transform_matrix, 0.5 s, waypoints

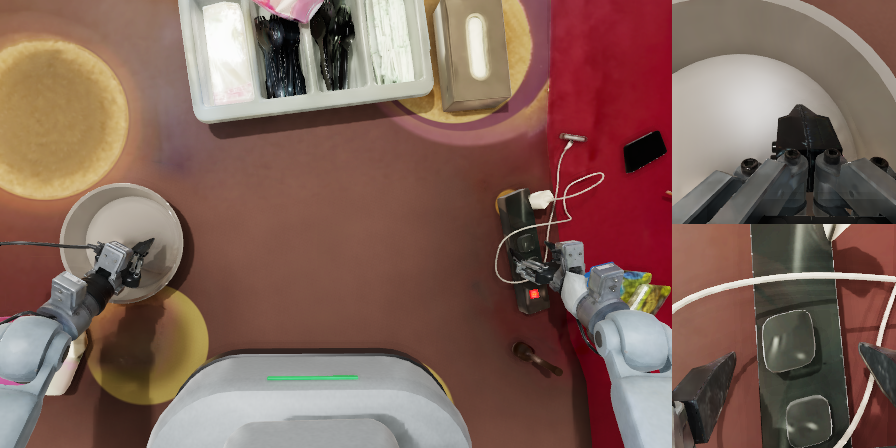R 260 -479 53, 47 9 -88, 19 -98 0, 81. L 277 341 62, 53 -29 -80, -48 -88 0, 0. Camera 297 -7 926, 2 -5 -100, 0 -100 5
right matrix: 0.864 0.186 0.468 0.260 0.162 -0.982 0.093 -0.479 0.477 -0.005 -0.879 0.053; gripper: 0.081
left matrix: 0.703 -0.475 0.529 0.277 -0.379 -0.880 -0.287 0.341 0.601 0.001 -0.799 0.062; gripper: 0.000

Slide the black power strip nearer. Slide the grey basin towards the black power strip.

right matrix: 0.865 0.184 0.468 0.276 0.160 -0.983 0.091 -0.477 0.476 -0.004 -0.879 0.025; gripper: 0.039
left matrix: 0.681 -0.517 0.519 0.285 -0.413 -0.856 -0.311 0.281 0.605 -0.002 -0.796 0.044
